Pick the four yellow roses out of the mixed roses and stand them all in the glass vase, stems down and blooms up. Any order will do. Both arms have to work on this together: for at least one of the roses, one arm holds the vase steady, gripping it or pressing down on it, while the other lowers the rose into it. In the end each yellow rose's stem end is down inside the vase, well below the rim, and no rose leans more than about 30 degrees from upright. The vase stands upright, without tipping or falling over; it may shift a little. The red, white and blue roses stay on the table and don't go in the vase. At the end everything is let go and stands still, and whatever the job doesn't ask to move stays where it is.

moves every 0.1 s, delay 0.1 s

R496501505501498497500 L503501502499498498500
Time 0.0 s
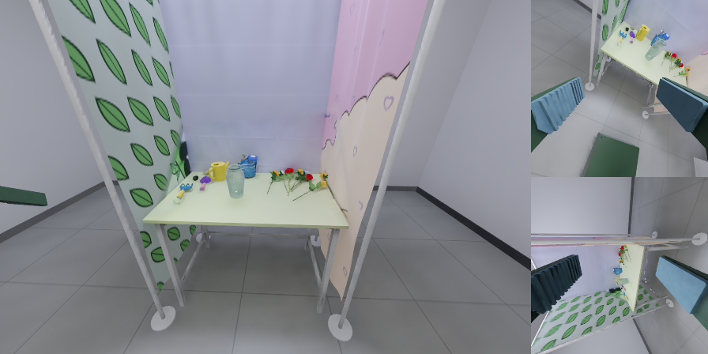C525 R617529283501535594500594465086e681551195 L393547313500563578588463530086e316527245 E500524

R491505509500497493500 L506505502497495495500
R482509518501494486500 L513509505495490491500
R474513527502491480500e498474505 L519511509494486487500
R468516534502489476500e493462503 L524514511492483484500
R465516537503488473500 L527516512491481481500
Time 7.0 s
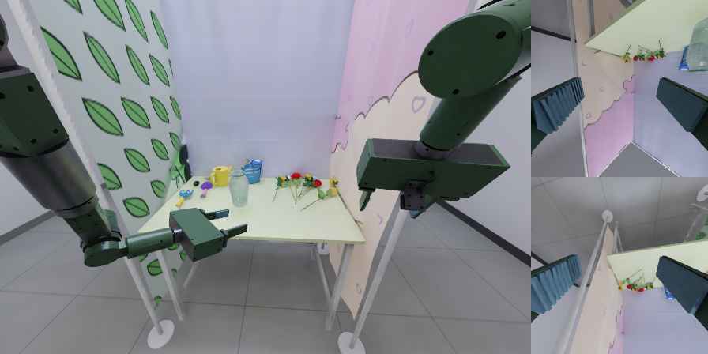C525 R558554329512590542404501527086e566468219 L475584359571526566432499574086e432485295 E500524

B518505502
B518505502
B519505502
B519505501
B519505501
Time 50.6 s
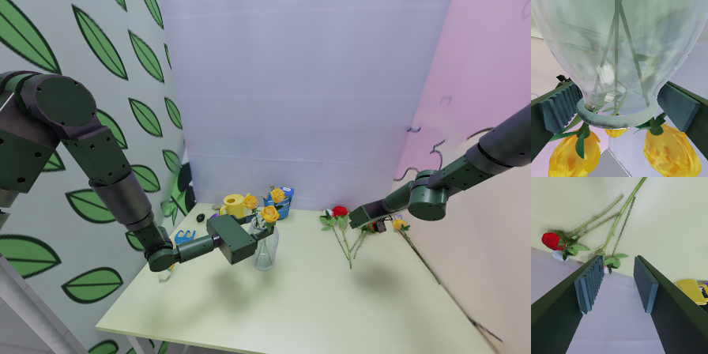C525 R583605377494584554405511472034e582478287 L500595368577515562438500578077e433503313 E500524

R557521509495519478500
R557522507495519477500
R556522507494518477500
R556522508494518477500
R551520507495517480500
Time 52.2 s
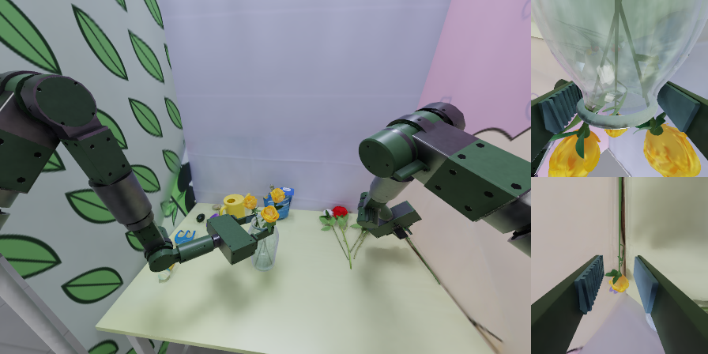C525 R633622385571567521430570517034e559513317 L500595368577515562438500578077e433503313 E500524

R515513511500500500491e525506513
R517515510500500500489e529506514
R517515510500500501492
R515513508
R513511506
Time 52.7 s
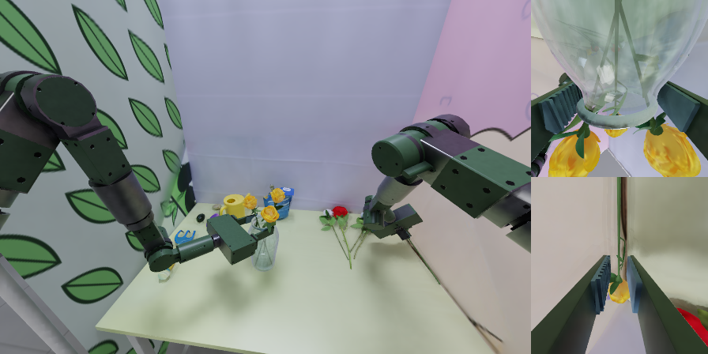C525 R640629390571567521430569517019e568517323 L500595368577515562438500578077e433503313 E500524

R511510505
R510509504e515506506
R507507503e515502504
R505504502
R502502500500500500482
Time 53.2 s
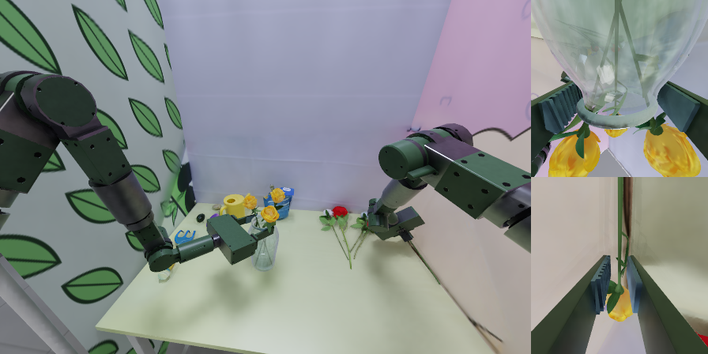C525 R646633393571567521430569517019e574521326 L500595368577515562438500578077e433503313 E500524

R501501499500500500482
hold
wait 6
R498495500502500500497
R496491500503500499497
R492482500506500499497
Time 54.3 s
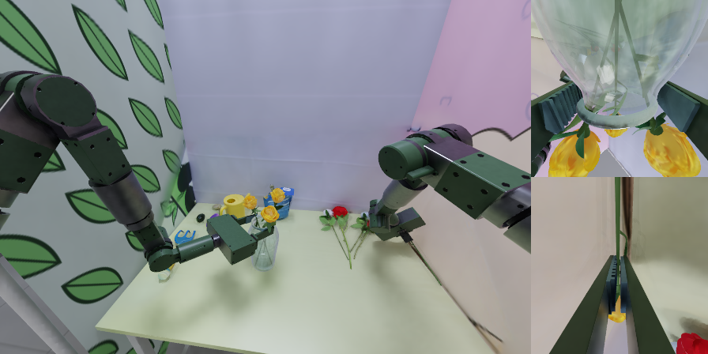C525 R646633392571567522430569518004e573520326 L500595368577515562438500578077e433503313 E500524

R489475500510499499497
R486467500512499499497
R483463499512499500497e483472478
R477459497512497505497e494460471
R472456496511495510497
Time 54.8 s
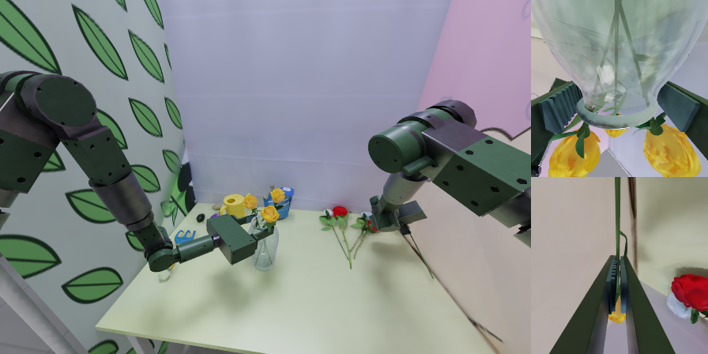C525 R638617392570562536429563531004e563509316 L500595368577515562438500578077e433503313 E500524

R467454493510494515497
R462452492510493518497
R461450491511493520497e523446446
R461451490510493521497e534449444
R462450490510492520497
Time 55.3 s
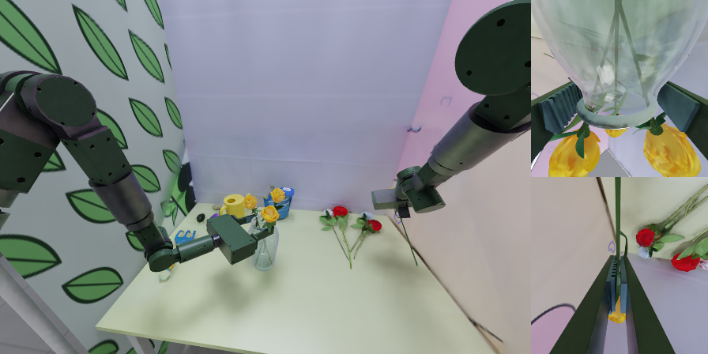C525 R619593387543571555410531530004e566484291 L500595368577515562438500578077e433503313 E500524

R461450490511493520497
R461450490510492520497e539470446
R461449490510492521497e548474448
R461450489510492521497
R461450490510493521497
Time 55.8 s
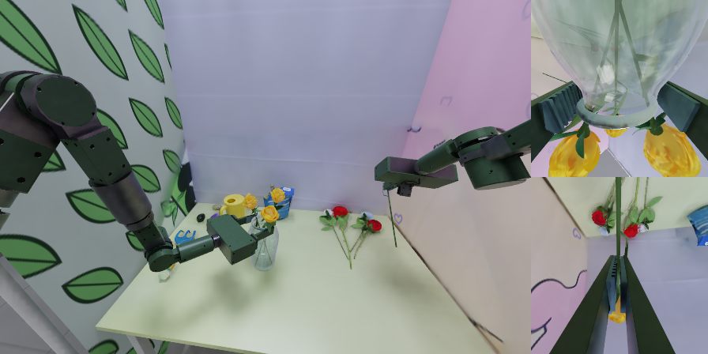C525 R597567381505569572402489518004e582468263 L500595368577515562438500578077e433503313 E500524

R461451490510493521497
R461451489510492521497
R461452489510492520497e520497469
R461453489511492520497
R458462490513490517497
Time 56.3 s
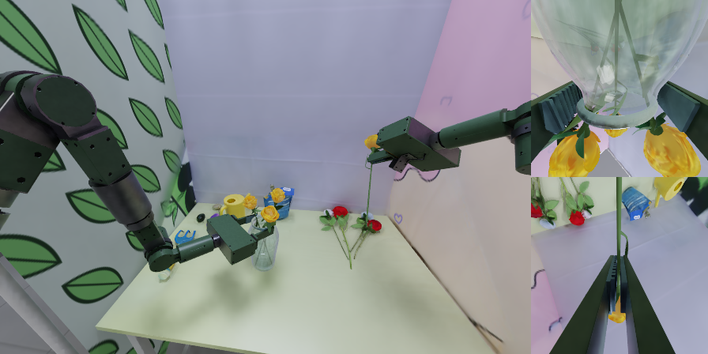C525 R575542375470549582413450498004e593464245 L500595368577515562438500578077e433503313 E500524

R456472491515489513497
R452486493519486508497
R450497494522484504497
R449505495523484502497
R447508495524483501497
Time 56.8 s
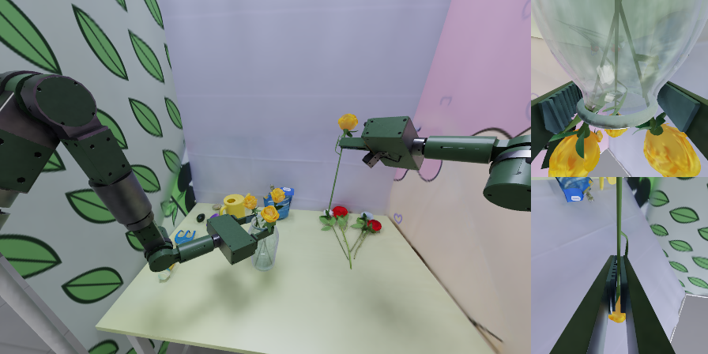C525 R549531371441512580429445455004e583466253 L500595368577515562438500578077e433503313 E500524

R447510494524483501497e501520569
R448510494524483502497e503526570
R448509495524483502497
R447510495524482501497
R453509494521484501497
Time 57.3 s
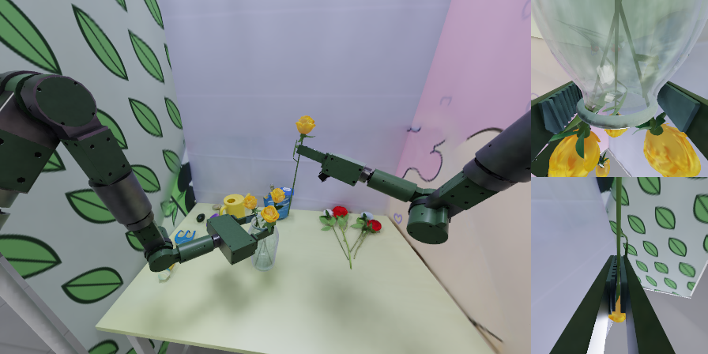C525 R520534368418477553452477415004e579478287 L500595368577515562438500578077e433503313 E500524

R459509495518487501497
R471507497513491500497e501521526
R482504498508494500497e509512517
R494500499503497500497
R499501500
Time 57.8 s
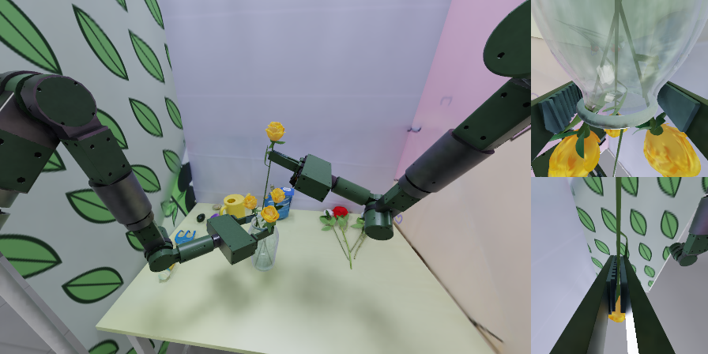C525 R503537366410466528469501405004e576490303 L500595368577515562438500578077e433503313 E500524

hold
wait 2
R502502500501500501497
R503505500
R504513500500501501497
R504519500500501502497e511515517
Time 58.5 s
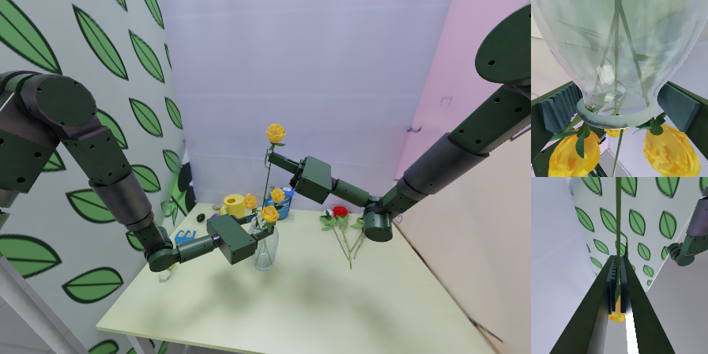C525 R504539365411465528470502405004e577492306 L500595368577515562438500578077e433503313 E500524

R501528501e510522523
R499533502
R497539502
R497544501
R497546501
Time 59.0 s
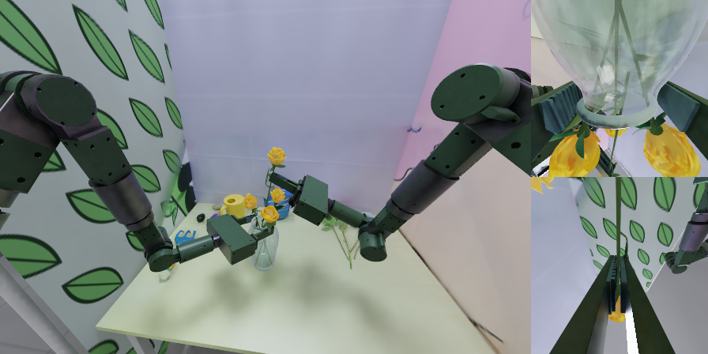C525 R504556366411463528469501405004e579505317 L500595368577515562438500578077e433503313 E500524

R496546501
R496544501e503539522
R497540501e506537519
R499530501
R498523500
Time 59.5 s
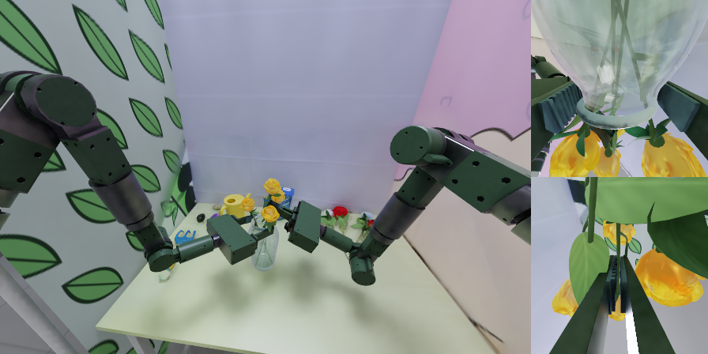C525 R502578367411464528469501405004e578524328 L500595368577515562438500578077e433503313 E500524

R498515500
R500509500
R500504500500500500531e507505503
R500501500500500500531e507502502
R501500501500500500517
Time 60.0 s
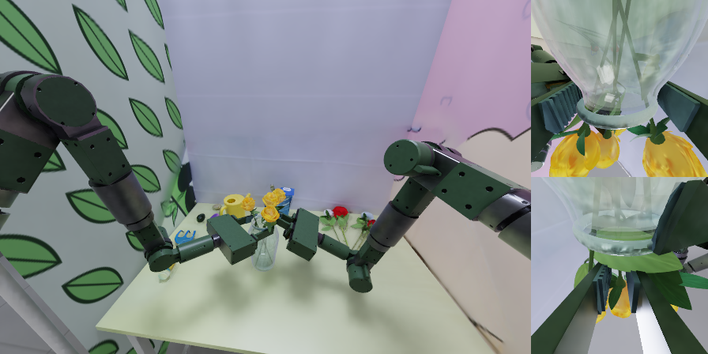C525 R501584366411464528470501405025e579530330 L500595368577515562438500578077e433503313 E500524

hold
hold
hold
hold
hold
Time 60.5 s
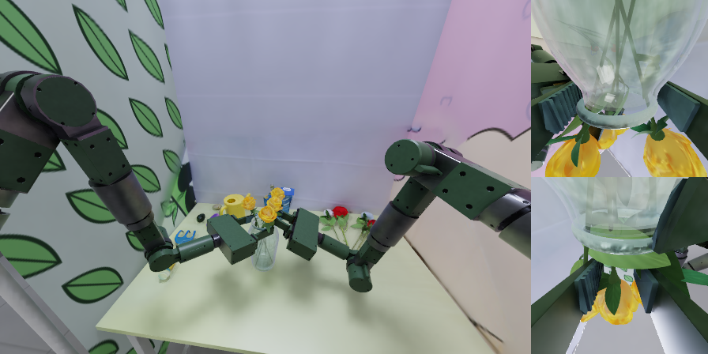C525 R501583366411463528470501405034e580530331 L500595368577515562438500578077e433503313 E500524

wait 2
R504500499
R507500497
R515500495 L500500500500500500514
R522500493 L499500499
R529500492 L495499495500497500500e492498501
R532500491 L491498492500495500500e491497501
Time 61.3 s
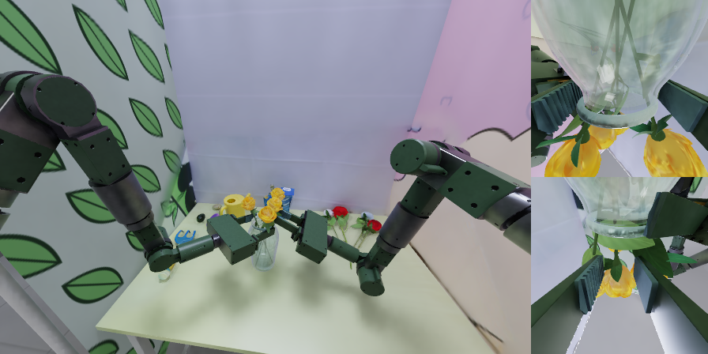C525 R509584364411464528470501405034e584529331 L499595367577515562437499578085e432502313 E500524

R529500491 L485497486500493500500
R525499492 L481496480500491500500
R517499495 L483495480499491500500
R510500497 L485496481499492500500e496498500
R505500498 L490497486500494500500e493502504
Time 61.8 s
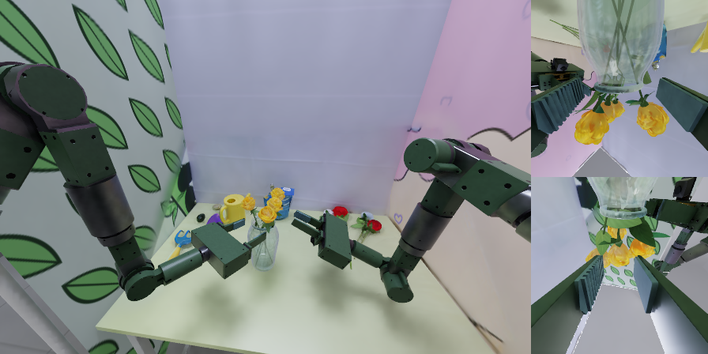C525 R522584360411464528470501405034e591528331 L491593359567515573427499568085e432500312 E500524

L493499492500496500500
L497500496
hold
hold
hold
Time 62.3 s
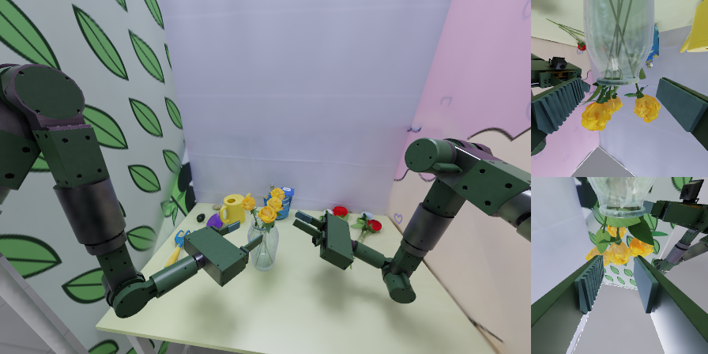C525 R523584360411464528470501405034e591528331 L489593356563515576423499564085e430501312 E500524

hold
hold
hold
hold
hold
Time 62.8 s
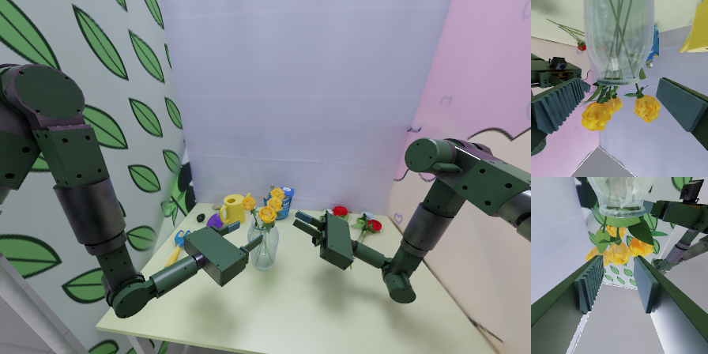C525 R523584360411464528470501405034e591528331 L489593356563515576423499564085e430501312 E500524

hold
hold
hold
hold
hold
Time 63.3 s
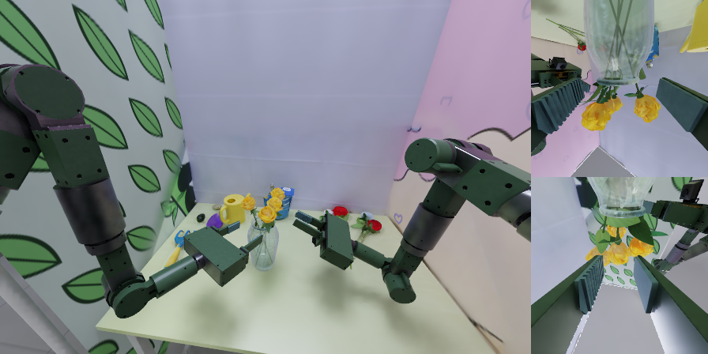C525 R523584360411464528470501405034e591528331 L489593356563515576423499564085e430501312 E500524

done
